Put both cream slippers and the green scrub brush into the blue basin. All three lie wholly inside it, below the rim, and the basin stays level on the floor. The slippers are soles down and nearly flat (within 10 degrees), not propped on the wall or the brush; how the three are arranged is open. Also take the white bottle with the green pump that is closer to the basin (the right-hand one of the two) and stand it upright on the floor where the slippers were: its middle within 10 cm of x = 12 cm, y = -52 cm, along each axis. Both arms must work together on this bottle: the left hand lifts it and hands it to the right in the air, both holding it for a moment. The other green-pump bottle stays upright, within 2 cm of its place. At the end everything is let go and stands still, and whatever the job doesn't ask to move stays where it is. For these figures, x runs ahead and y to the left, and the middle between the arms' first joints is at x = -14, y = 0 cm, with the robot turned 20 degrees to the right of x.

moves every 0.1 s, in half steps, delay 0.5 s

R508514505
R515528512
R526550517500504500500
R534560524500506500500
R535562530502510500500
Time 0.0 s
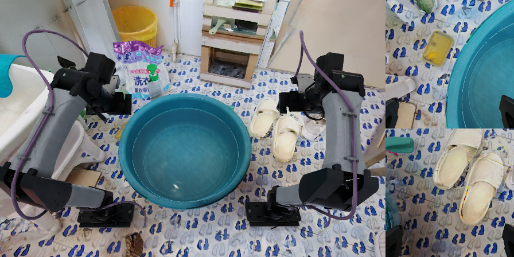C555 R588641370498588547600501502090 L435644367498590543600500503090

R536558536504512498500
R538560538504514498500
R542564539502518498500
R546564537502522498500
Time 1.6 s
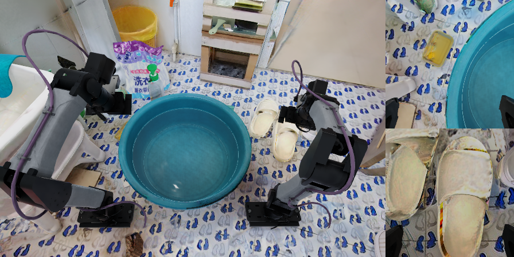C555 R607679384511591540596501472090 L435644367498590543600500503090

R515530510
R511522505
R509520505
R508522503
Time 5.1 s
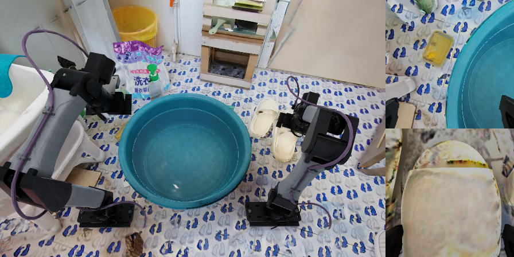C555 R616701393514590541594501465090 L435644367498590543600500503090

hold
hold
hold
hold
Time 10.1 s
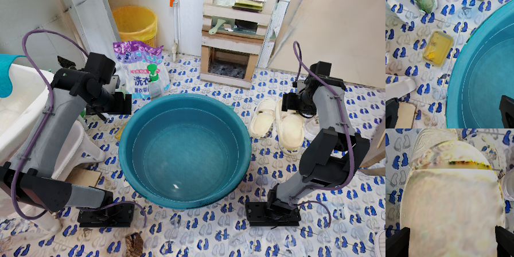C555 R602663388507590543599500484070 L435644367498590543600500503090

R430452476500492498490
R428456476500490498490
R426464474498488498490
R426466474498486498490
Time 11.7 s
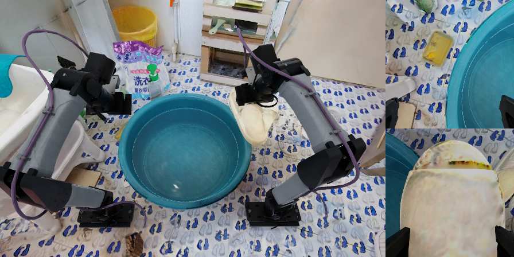C555 R549644381488589543597502522070 L435644367498590543600500503090

R418524495502472498490
R418526497504470498490
R416534497504468500490
R416544495504466500490
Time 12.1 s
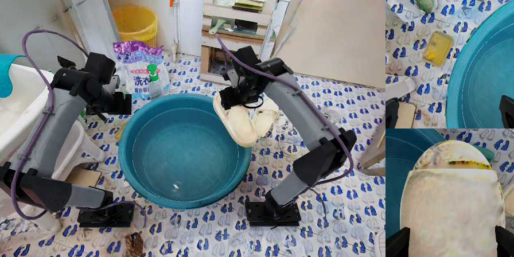C555 R537645379483590540594502535070 L435644367498590543600500503090

R422556493502466500490
R427570490500466500490
R431578490500468500490
R433580490502468500490
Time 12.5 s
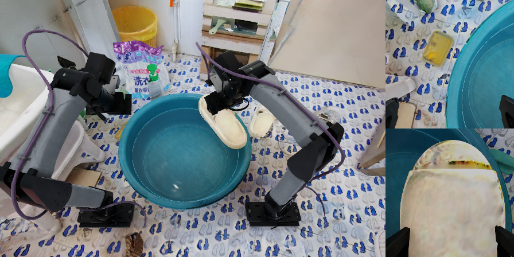C555 R524648376479591537588501548070 L435644367498590543600500503090

R437582491504470502490
R439584491504470502490
R444588494504474502490
R446590494504478502490
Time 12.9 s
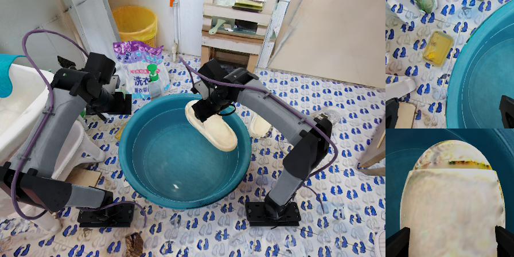C555 R511655374473590533578500563070 L435644367498590543600500503090

R454592495504484502490
R460586496504490504490
R470566501504494504490
R477556504504496504490
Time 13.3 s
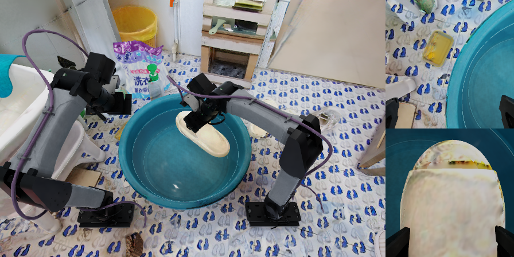C555 R503668371469591528568500573070 L435644367498590543600500503090

R483550504
R488552503
R492552499
R492546497
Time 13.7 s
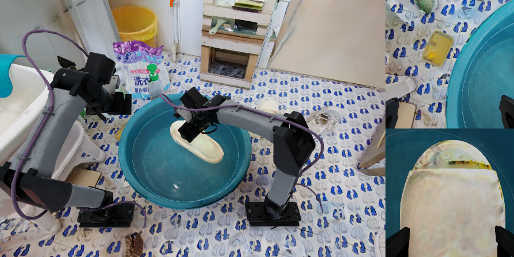C555 R498681369468591526563500578070 L435644367498590543600500503090

R494536497
R496532498
R498534498
R500538496
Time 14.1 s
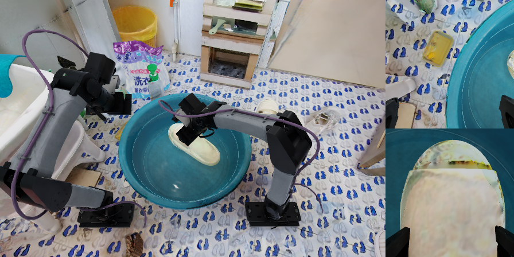C555 R495686370466590527562500578070 L435644367498590543600500503090

R502542496
R502538496
R502530496
R502524496
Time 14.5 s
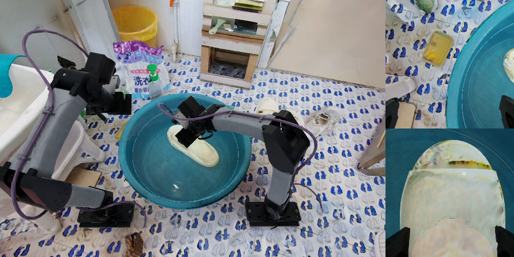C555 R494689370465590528562500579070 L435644367498590543600500503090

R502522496
R503522494
R505522494
R505520494
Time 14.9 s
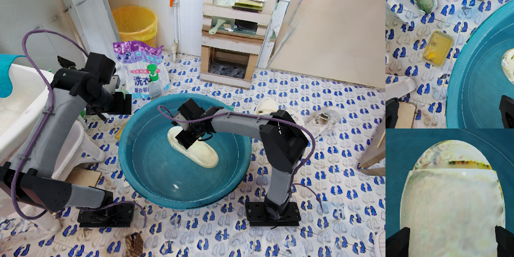C555 R494692370465590528562500579070 L435644367498590543600500503090

R502512496
R500504498
hold
hold
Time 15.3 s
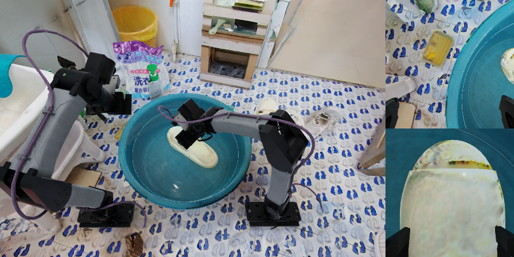C555 R494693370465589528562500579070 L435644367498590543600500503090

hold
hold
R500500500500500500520
R500500500500500500520
